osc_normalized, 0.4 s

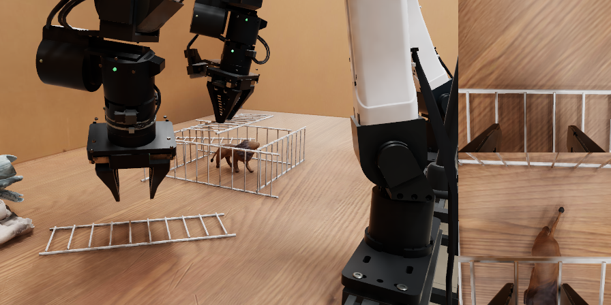R 364 7 111, 22 3 -98, 3 -100 -2, 27. L 322 310 55, 23 -24 -94, -73 -68 -1, 41. Camera -53 709 243, 49 -84 -24, -87 -50 0

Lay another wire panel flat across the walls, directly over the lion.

[0.002, -0.005, -0.016, -0.007, -0.001, 0.004, 0.69, 0.000, 0.000, 0.000, 0.000, 0.000, 0.000, 0.09]
